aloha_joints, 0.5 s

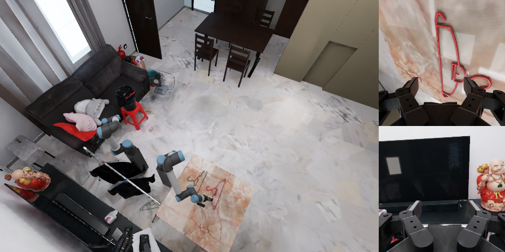R joints -306 -85 125 -45 -33 -172, 153 -621 984, 100 -4 -6, -5 -100 -5, 72. L joints -125 -62 100 -139 -51 54, 129 939 888, -43 48 -77, -5 -86 -51, 72. Camera 608 923 3115, -47 -23 -85, -44 90 0
[-2.177, -1.088, 1.753, -2.418, -0.890, 0.949, 0.85, -5.333, -1.490, 2.178, -0.791, -0.581, -3.005, 0.85]

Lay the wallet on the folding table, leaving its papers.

[-2.368, -0.902, 1.478, -2.283, -1.043, 1.282, 0.85, -5.333, -1.490, 2.178, -0.791, -0.581, -3.005, 0.85]
